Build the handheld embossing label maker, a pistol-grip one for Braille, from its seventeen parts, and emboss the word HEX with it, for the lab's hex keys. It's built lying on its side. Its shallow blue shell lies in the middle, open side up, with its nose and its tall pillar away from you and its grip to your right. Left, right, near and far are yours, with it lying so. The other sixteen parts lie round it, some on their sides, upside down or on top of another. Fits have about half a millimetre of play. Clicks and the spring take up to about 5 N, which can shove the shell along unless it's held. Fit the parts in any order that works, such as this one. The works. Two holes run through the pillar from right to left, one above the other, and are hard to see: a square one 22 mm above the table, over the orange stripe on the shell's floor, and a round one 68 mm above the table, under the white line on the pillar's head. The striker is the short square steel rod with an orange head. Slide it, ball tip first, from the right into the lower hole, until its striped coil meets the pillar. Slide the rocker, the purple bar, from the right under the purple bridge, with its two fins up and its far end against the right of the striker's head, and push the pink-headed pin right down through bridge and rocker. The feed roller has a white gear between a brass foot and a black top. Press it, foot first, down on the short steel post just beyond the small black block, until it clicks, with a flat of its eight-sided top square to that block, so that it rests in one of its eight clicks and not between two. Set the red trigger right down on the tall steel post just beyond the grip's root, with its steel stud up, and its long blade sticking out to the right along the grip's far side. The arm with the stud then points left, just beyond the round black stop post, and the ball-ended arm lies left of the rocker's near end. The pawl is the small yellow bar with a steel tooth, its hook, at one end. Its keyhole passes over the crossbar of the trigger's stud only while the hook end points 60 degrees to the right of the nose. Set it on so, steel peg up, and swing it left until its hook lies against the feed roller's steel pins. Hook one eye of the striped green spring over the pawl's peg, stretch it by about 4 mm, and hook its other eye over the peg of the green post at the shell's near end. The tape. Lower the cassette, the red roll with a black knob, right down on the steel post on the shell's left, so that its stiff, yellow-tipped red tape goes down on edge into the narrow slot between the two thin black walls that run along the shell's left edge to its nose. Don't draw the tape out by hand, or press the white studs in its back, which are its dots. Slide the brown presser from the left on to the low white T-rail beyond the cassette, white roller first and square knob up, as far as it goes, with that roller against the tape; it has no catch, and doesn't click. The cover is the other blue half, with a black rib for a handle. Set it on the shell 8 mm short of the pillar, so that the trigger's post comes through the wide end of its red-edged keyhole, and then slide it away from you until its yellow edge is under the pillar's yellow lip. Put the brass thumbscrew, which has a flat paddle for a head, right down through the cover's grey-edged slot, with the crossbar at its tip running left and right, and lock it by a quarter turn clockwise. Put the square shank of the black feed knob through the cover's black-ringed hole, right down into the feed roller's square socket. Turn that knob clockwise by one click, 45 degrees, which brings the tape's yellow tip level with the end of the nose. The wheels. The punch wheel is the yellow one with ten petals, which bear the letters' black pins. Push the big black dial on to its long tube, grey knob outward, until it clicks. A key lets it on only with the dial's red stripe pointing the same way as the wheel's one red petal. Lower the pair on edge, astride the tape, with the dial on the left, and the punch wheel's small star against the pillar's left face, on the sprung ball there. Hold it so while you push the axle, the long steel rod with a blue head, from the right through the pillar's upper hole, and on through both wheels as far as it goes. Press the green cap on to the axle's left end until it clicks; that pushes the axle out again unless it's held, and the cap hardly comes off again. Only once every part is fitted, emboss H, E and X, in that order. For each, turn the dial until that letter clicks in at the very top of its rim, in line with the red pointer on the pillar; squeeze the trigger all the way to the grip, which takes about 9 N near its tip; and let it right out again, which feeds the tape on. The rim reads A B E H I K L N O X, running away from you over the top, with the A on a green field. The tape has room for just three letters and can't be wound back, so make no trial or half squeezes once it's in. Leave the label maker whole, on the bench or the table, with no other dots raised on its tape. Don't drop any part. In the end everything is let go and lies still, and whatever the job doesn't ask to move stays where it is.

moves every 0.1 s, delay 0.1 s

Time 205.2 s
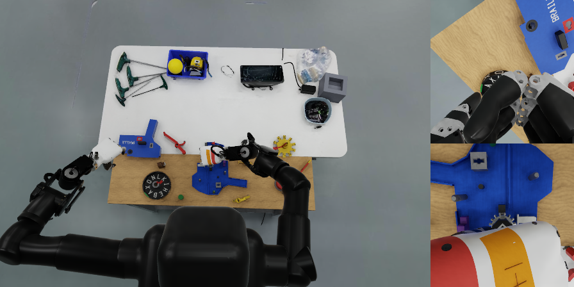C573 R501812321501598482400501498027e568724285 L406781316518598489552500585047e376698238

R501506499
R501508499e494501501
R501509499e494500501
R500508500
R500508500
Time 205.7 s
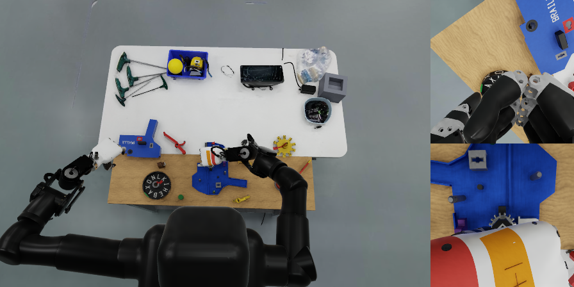C573 R501814321501598482400501498027e566725285 L406781316518598489552500585047e376698238

R501506499
R501505499
R501504499
R501505499
R501505499
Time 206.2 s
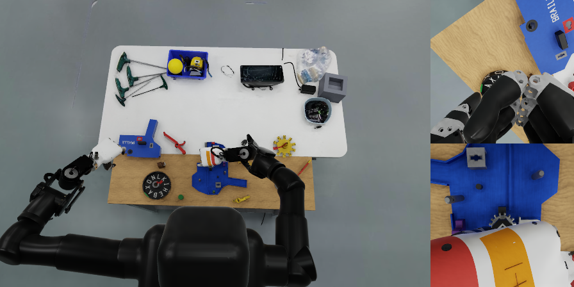C573 R501816321501598482400501498027e565726284 L406781316518598489552500585047e376698238

R501504499
R500500500
hold
hold
hold
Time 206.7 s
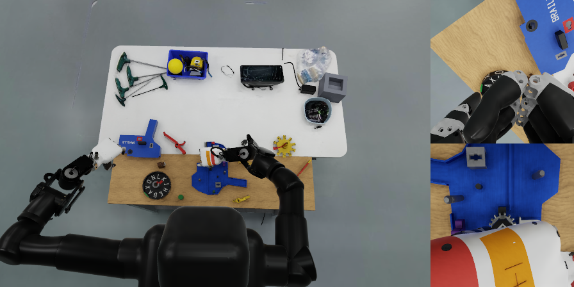C573 R501817321501598482400501498027e564727284 L406781316518598489552500585047e376698238

hold
R500500500500500500521
R500500500500500500521
R500500500500500500516
R500501500500500500505
R501501500
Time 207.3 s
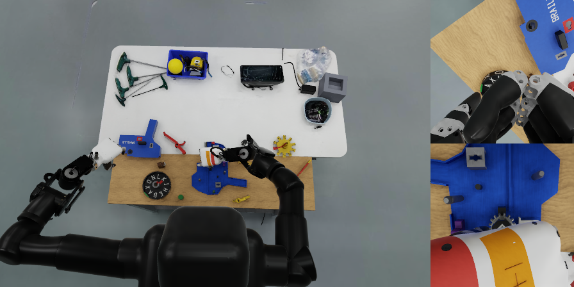C573 R501817321501598482400501498035e564726284 L406781316518598489552500585047e376698238

R500500500
hold
R500491500 L507503505500500500473
R500482500 L513507509500501500473
R506471503501502501500 L523511516501502499488
R512466502501504500500 L527513519
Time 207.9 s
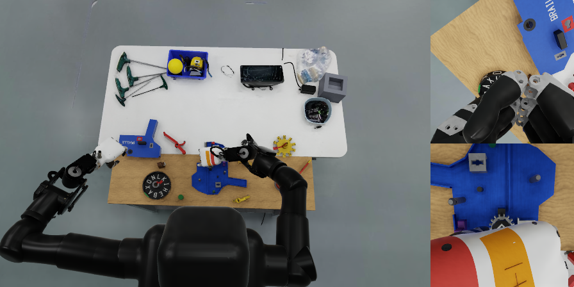C573 R501812320501598482400501498035e567723285 L409783317517598488553501585023e376701240

R513470502501504500500 L526511517
R518474501500505500500 L527511518501502498500
R526476500500508500500e528473496 L528513520
R530476501500510500500e530472493 L531513521502502499500
R534480499500510500500 L532512521502502499500
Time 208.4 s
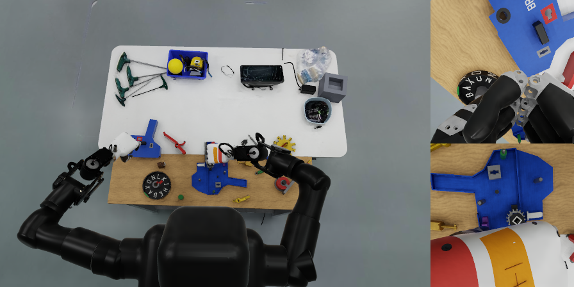C573 R509799319499598481400500508035e580711284 L420790326517598489554500584023e380713248

R535484498500511500500 L532513520
R537486498500512500500 L532513521501502498500
R537489498500512500500 L532513521501503498500
R538492498500513500500 L531513521
R538493497500513500500 L532512521
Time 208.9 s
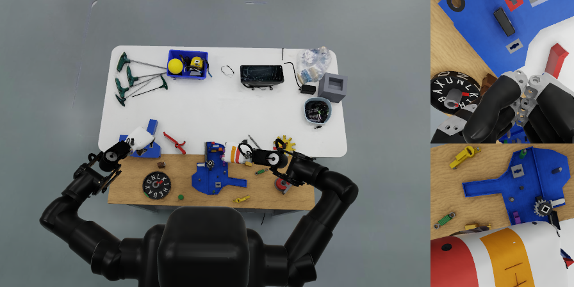C573 R526791318495598482404500527035e595703277 L433798335518598489557499582023e387724258

R539496496499513500500 L532512520501502499500
R539498496499513500500 L532512520501503499500
R539499496499513500500 L532512520501503498500
R539499496499512500500 L529510518
R539500496499512500500 L526509515
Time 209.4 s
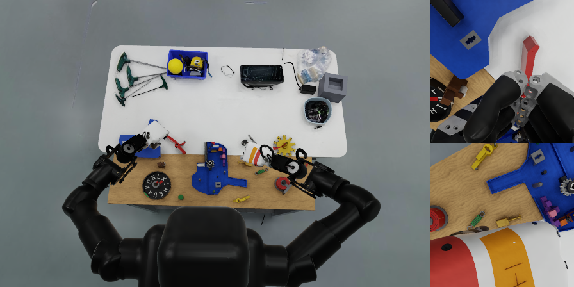C573 R544789316491598483412500548035e606698266 L446805344518598489559498581023e398731267

R539501496500513500500 L524508514e520501518
R538499496500513500500 L519508510e516499515
R538497496499513500500 L512504511502501499500
R538496497499513500500 L509507507
R538494496500513500500 L507508503
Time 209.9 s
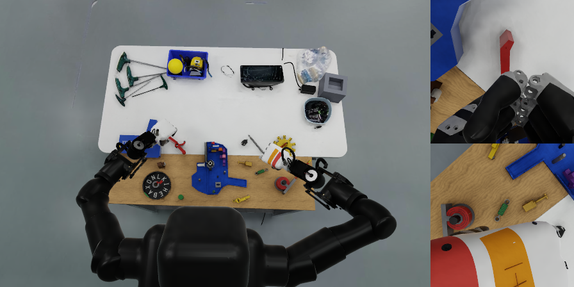C573 R563788314487598485424500565035e612695255 L453811348519598489559497580023e406733273

R538492496500512500500 L506507501
R538491496500512500500 L504506501
R535491496499512500500 L503504500
R530492496499510500500 L503502499
R524493497500508500500 L503501499
